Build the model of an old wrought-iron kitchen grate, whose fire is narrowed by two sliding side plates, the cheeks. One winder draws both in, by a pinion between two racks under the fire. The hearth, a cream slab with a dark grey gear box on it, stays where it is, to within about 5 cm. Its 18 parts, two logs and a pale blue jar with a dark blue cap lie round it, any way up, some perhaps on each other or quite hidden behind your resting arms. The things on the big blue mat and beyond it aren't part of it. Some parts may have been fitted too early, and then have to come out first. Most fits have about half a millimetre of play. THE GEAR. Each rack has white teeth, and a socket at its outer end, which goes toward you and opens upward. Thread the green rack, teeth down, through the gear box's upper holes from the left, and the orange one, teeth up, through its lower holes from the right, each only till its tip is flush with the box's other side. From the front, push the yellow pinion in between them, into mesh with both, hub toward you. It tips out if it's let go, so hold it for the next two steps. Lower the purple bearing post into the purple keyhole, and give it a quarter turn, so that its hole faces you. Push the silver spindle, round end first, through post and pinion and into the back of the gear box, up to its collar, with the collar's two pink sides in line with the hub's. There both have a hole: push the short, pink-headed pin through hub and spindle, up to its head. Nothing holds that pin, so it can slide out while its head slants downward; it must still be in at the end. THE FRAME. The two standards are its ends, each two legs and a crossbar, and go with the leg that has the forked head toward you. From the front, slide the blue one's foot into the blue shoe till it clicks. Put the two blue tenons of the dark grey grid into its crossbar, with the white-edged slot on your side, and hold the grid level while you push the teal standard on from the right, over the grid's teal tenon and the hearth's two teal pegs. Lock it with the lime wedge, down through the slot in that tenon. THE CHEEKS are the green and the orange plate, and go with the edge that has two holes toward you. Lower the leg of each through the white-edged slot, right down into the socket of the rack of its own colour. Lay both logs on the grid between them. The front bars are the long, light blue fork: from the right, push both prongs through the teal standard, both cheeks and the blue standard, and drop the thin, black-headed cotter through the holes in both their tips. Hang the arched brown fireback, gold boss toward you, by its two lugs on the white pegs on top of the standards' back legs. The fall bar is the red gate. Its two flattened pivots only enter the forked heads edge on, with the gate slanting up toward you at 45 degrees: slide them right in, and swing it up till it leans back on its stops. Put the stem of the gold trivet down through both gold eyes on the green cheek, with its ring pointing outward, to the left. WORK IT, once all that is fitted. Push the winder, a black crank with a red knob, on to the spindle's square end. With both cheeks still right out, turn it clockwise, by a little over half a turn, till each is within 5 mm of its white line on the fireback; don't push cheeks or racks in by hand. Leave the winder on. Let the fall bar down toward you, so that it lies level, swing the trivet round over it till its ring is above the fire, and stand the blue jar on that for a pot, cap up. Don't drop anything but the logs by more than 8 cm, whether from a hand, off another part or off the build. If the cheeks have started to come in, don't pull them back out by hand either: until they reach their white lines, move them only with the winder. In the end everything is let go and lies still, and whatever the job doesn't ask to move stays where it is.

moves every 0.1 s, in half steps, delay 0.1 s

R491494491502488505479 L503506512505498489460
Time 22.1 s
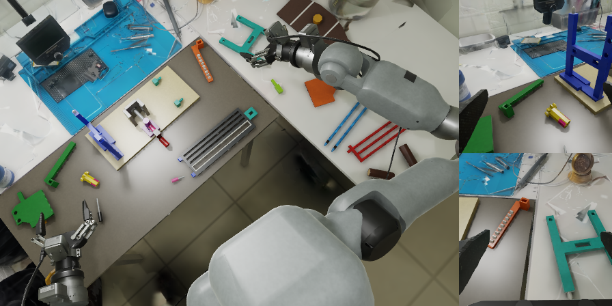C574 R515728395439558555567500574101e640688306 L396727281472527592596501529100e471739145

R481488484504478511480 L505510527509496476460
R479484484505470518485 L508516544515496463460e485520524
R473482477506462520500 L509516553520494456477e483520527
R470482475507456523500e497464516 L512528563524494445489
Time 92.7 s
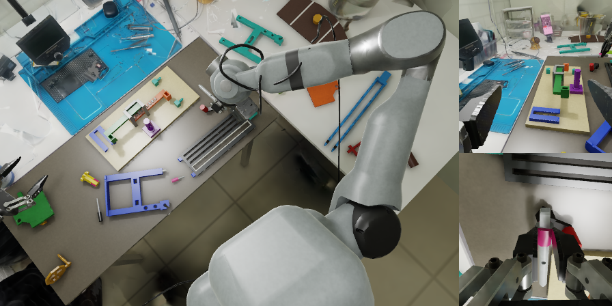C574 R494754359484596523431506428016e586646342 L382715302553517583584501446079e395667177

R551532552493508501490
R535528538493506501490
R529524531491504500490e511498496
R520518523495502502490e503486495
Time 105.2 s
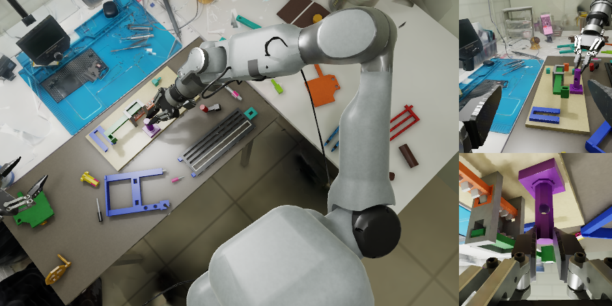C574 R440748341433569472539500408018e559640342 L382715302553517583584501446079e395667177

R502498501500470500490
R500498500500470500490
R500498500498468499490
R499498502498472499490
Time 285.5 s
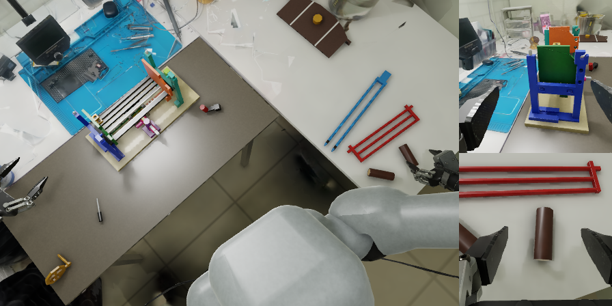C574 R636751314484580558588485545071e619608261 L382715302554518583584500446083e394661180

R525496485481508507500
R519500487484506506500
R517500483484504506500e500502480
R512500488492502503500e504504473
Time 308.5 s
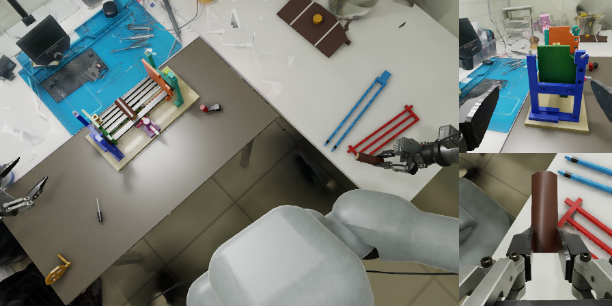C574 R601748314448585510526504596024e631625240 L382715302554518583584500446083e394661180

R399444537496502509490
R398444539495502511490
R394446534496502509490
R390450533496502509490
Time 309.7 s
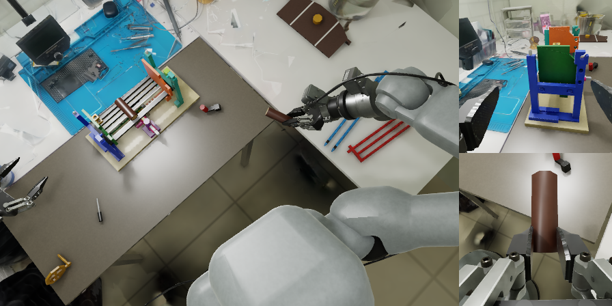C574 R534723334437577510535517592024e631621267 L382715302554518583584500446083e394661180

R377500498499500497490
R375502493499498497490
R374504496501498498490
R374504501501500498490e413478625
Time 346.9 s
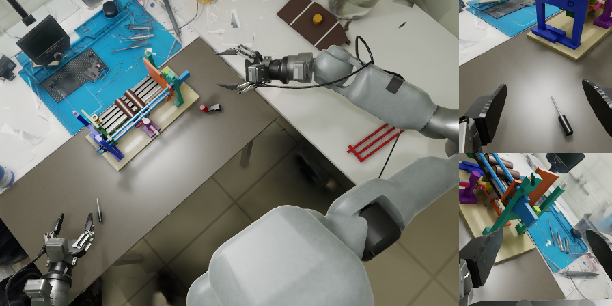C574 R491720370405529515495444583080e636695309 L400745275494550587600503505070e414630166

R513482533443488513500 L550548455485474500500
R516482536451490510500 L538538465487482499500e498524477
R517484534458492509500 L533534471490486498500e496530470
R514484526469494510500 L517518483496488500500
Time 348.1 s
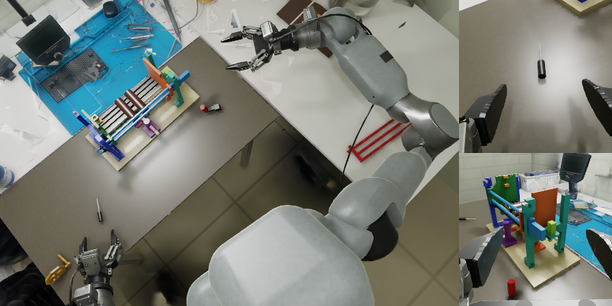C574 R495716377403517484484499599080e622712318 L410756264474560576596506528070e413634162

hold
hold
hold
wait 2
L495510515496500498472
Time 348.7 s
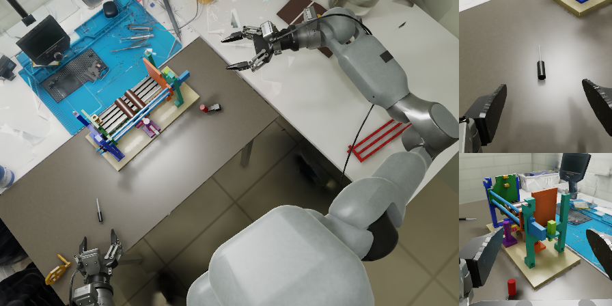C574 R495716377403517484484500599080e622712318 L410756264475560576596506528070e413635162

L488518530494500495472
L483516545495502496481
L482518544496500498495
L483518541
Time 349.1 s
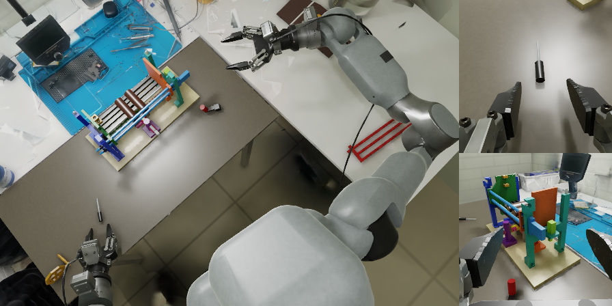C574 R495716377403517484484500599080e622712318 L409761269477565573596504527043e411641160

L485518533500500500500
L486516525
L488512521
L491510515
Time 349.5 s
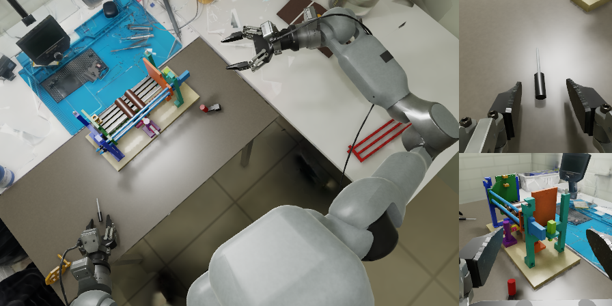C574 R495716377403517484484500599080e622712318 L407765275478565572596503527042e408651159

L490508511
L493504506
L495500502
L496500500
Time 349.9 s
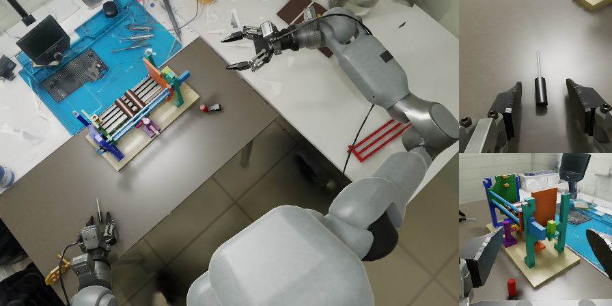C574 R495716377403517484484500599080e622712318 L407766277477565573596503527042e407655158

L496500500
L496500500
L496500500
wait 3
L500500500500500500460
L500500500500500500460
L500500500500500500470
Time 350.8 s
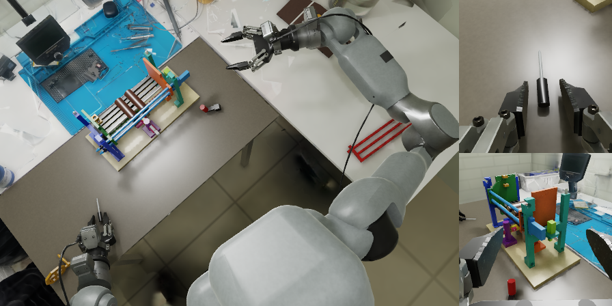C574 R495716377403517484484500599080e622712318 L406766277477565573596504527020e407655158

L500500500500500500490
L500500500500500500491
L500500500500500500491
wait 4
L498476499
L499454497
L503434512511512518491
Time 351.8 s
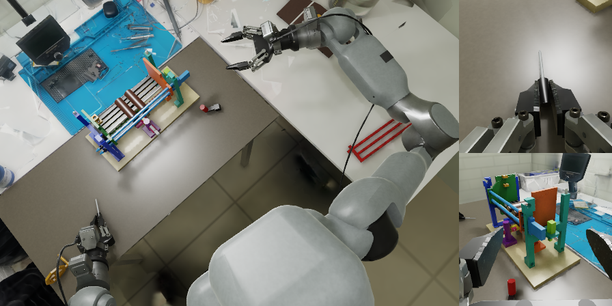C574 R495716377403517484484500599080e622712318 L406764276477566572596503528010e407652158

L507432523521522536491
L509452518524526544491
L509462518528530548491
L506472516528530548491
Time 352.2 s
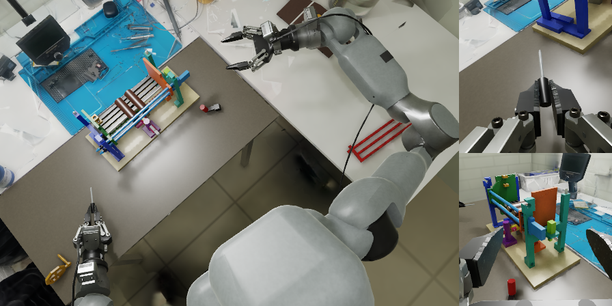C574 R495716377403517484484500599080e622712318 L407749282475544586595528513010e408649159

L500476515527530550491
L499472517527530550491
L497470516525530551491
L496468518524532553491
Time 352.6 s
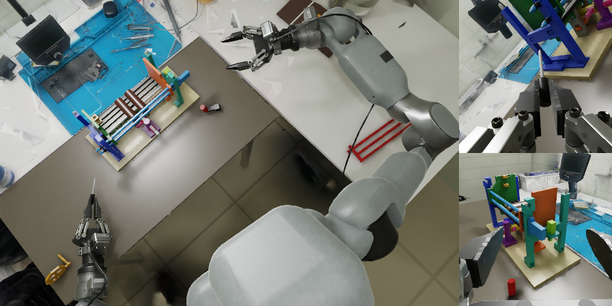C574 R495716377403517484484500599080e622712318 L409741287486516598579561501010e405659158

L493466523524534553491
L491466524521534554491
L490464526520534556491
L492464527518536557491
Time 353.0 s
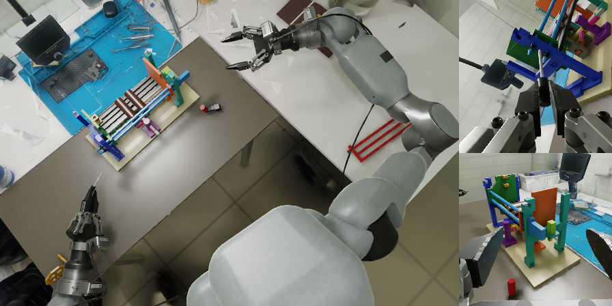C574 R495716377403517484484500599080e622712318 L411735291511499599548588495010e405668157

L492462527516536556491
L489460528515536558491
L491460529515536558491
L489458528513534557491
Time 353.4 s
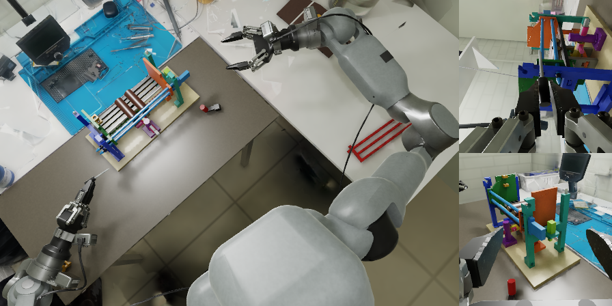C574 R495716377403517484484500599080e622712318 L413729295540500592507600497010e404677157

L490458526511534558491
L491458529514532560491
L495470520506524534491
L500474520503530541491e465446561
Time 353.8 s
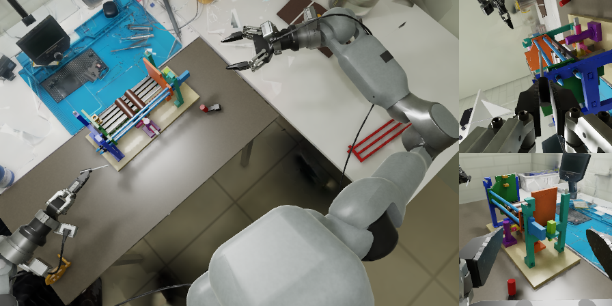C574 R495716377403517484484500599080e622712318 L412723300557511582471595508010e401683162

L501478521502540558491e461430574
L499470526505548575491e459424587
L493460530508554587491e464420591
L487454532509552590491e472418588
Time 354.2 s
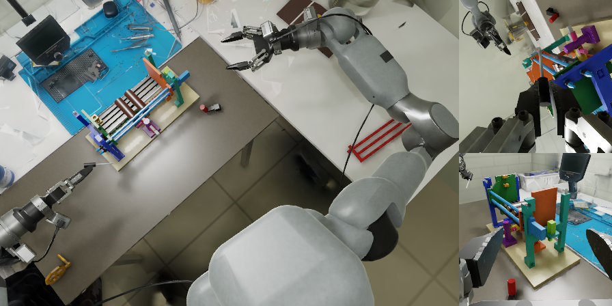C574 R495716377403517484484500599080e622712318 L415722303568528568448583519010e396676172

L489450537510542573491
L501472531508534559491
L504488529507534556491
L509488528508534554491
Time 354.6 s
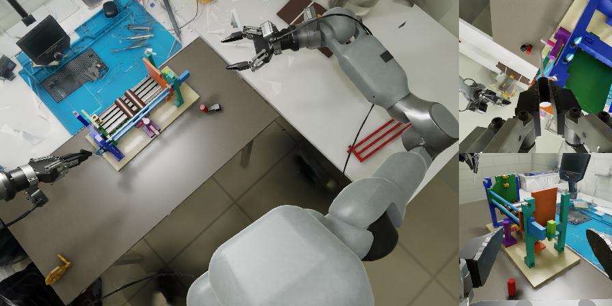C574 R495716377403517484484500599080e622712318 L413716309563560549422545544010e393663187

L512494526507530547491e507438543
L513500519505526542491e510438536
L504506515501520540491
L508500517502518534491
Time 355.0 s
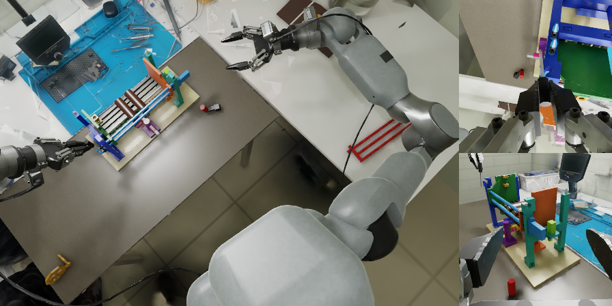C574 R495716377403517484484500599080e622712318 L414715314548578541423516561010e393653196

L509500513503516526491
L507504510501512521491
L503504508500510518491e513462515
L506502507501510516491e514460513
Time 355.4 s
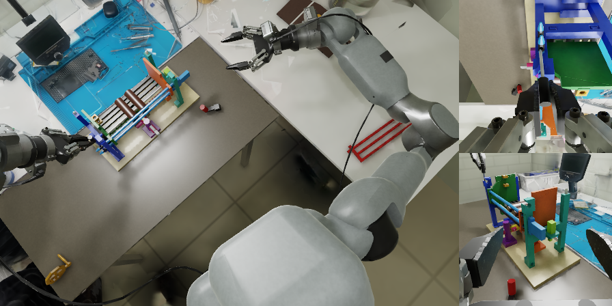C574 R495716377403517484484500599080e622712318 L415715317537585538428501569010e395647200

L499502502499504511491
hold
hold
hold
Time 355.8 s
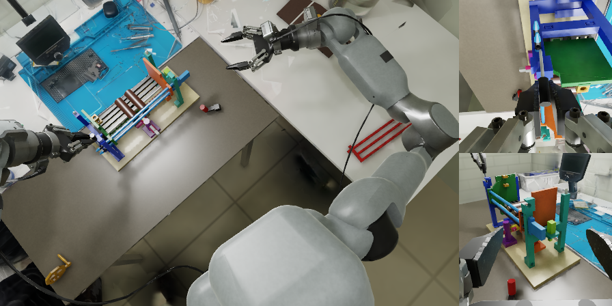C574 R495716377403517484484500599080e622712318 L416715318534587537430497572010e396643201

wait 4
L499500497502500496491
L500500496505500494491
L499502493506500492491
L502500496503500493491
L501498498503500493491e502494492
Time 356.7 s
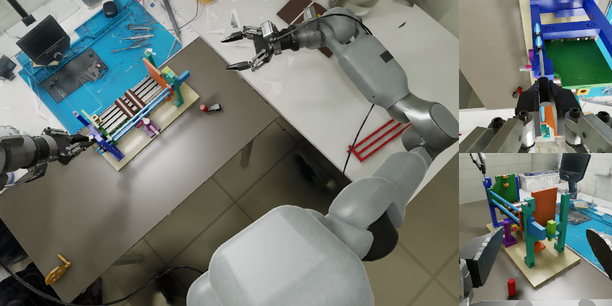C574 R495716377403517484484500599080e622712318 L415716317536585539430497571010e396644199

L498498499505502494491e502494490
L491502496504500495491
L495500496505498494491
hold
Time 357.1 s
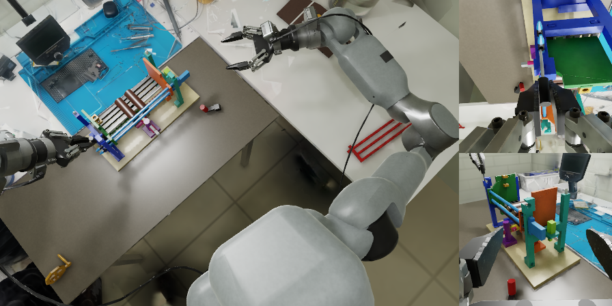C574 R495716377403517484484500599080e622712318 L415715317540582541430498572010e396645197

hold
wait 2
L501500503
L500500504
L500502504
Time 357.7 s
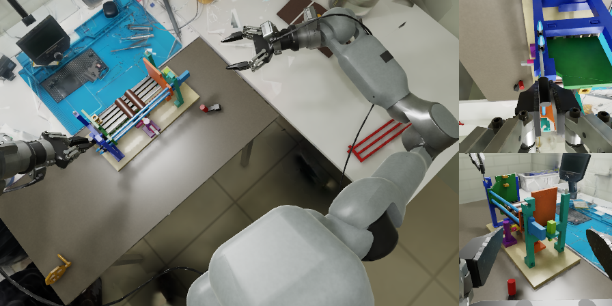C574 R495716377403517484484500599080e622712318 L415716316541581542430499571010e396646196

L499502502
L499504502
L499506502
L500508500e504490502
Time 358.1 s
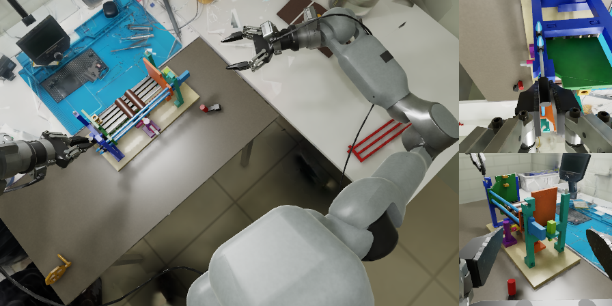C574 R495716377403517484484500599080e622712318 L415717317541581542430499571010e396646197

L500508500e504488502
L499512497
L500514500
L500512500
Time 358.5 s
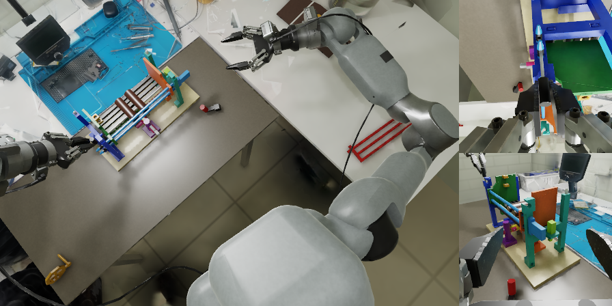C574 R495716377403517484484500599080e622712318 L415718317541581542430498571010e396645197

L501512498
L500514500
L500516500
L499516497
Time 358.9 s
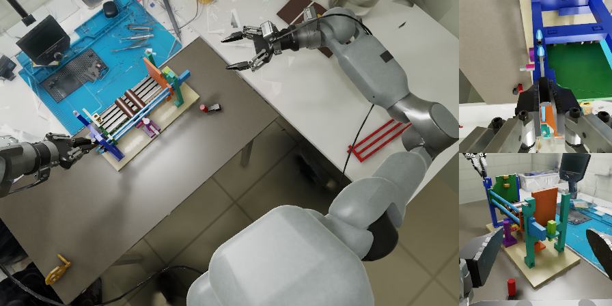C574 R495716377403517484484500599080e622712318 L415721317541581542430498571010e396645197

L499516497
L499512497
L501510498
L500508500
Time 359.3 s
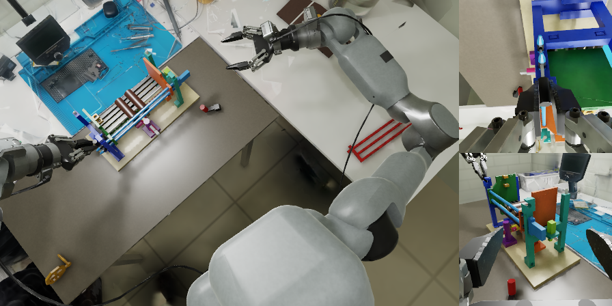C574 R495716377403517484484500599080e622712318 L415723317541581542430498571010e395646197

L498510499
L498510499
L498512499
L498516499
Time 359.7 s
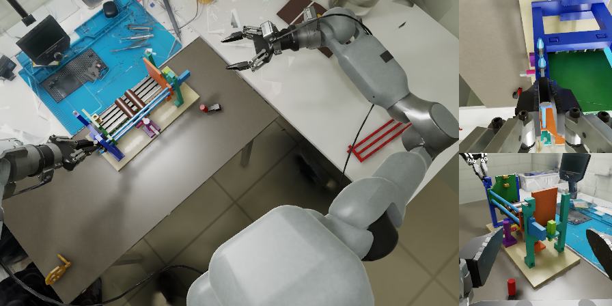C574 R495716377403517484484500599080e622712318 L415724317541581542430498571010e395646198

L499516497
L499510497
L500506500e504492502
L500506500
